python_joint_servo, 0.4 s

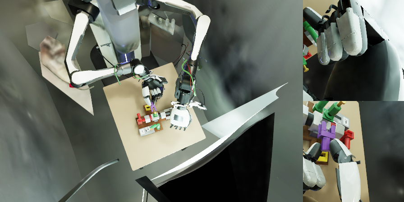R joints -20 -91 48 -42 -55 -117, 408 8 75, 53 -64 -55, 0 -66 75, 13, tips 43 93 64, 45 53 69, 22 75 5, 35 74 -9, 46 75 -28. L joints 7 -76 83 8 30 67, 531 118 104, -38 -23 -90, 82 -53 -21, 35, tips 38 -104 73, 39 -43 75, 22 -73 14, 36 -74 -2, 51 -73 -16. Camera 766 -135 1452, -26 10 -96, 37 93 0
right.servo_j([-0.341, -1.580, 0.830, -0.731, -0.961, -2.050])
right.gripper.move(0.013)
right.move_thumb(0.043, 0.093, 0.064)
right.move_index(0.045, 0.053, 0.069)
right.move_middle(0.022, 0.075, 0.005)
right.move_ring(0.035, 0.074, -0.009)
right.move_little(0.046, 0.075, -0.028)
left.servo_j([0.116, -1.333, 1.442, 0.145, 0.519, 1.175])
left.gripper.move(0.035)
left.move_thumb(0.038, -0.104, 0.073)
left.move_index(0.039, -0.043, 0.075)
left.move_middle(0.022, -0.073, 0.014)
left.move_ring(0.036, -0.074, -0.002)
left.move_little(0.051, -0.073, -0.016)

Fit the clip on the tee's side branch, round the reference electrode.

right.servo_j([-0.336, -1.578, 0.845, -0.733, -0.956, -2.060])
right.gripper.move(0.000)
left.gripper.move(0.040)
left.move_index(0.039, -0.044, 0.075)
